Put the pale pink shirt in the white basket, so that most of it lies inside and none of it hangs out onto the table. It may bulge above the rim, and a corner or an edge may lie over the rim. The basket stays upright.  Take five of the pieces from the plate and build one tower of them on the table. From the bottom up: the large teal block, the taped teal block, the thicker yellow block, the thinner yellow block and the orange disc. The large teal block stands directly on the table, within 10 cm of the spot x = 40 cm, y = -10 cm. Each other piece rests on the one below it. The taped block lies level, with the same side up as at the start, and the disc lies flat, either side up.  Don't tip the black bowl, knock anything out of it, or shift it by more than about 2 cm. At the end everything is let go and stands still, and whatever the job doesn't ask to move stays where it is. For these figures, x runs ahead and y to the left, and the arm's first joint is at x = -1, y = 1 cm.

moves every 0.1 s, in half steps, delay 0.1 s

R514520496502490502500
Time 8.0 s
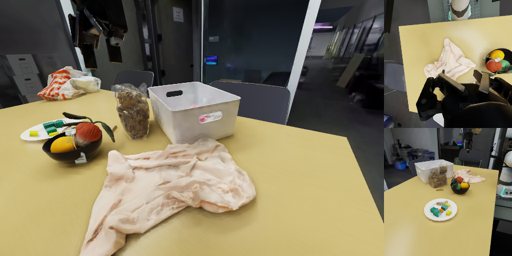C526 R457508334504597477417516553087e398432244

R527540493504480503500
R553578485509464507500
R572606477513450508500
R585628469515442508500
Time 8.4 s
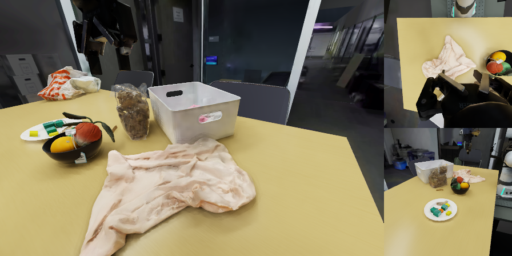C526 R461513334504598480411513544087e399432244

R589636467515436508500
R587638467515434508500
R585638469515432508500
R581632472515432508500
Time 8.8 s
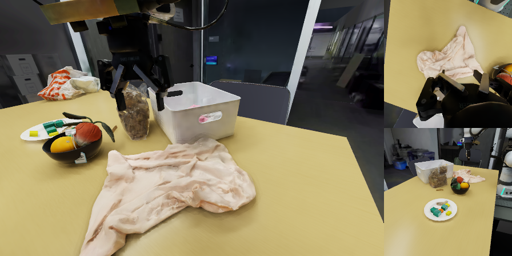C526 R475533330503599489401505516087e404432245

R578628476515434508500
R561604484513446506500
R545584492511458507500
R524550501509472505500
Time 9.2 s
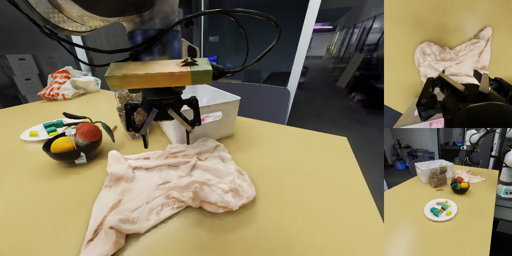C526 R488552325501600497401501484087e411432251

R509524507506484503500
R499508510506492501500
R497498510506496501500
R497496508506496501500
